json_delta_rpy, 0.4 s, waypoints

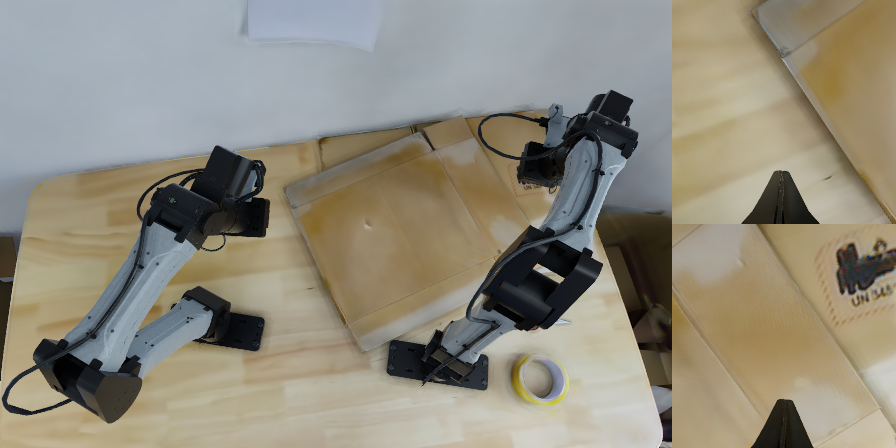R 370 -343 180, 30 14 -95, -2 -99 -15, 0. L 190 156 183, 35 -19 -92, -1 -98 20, 0. Camera -99 -40 970, 36 6 -93, 16 -99 0

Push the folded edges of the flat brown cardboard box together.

{"right": {"position": {"x": 58.8, "y": -26.8, "z": -56.7}, "rotation": {"roll": 7.8, "pitch": -1.2, "yaw": 5.0}}, "left": {"position": {"x": -37.0, "y": -59.0, "z": -76.3}, "rotation": {"roll": -3.9, "pitch": 2.0, "yaw": 7.4}}}
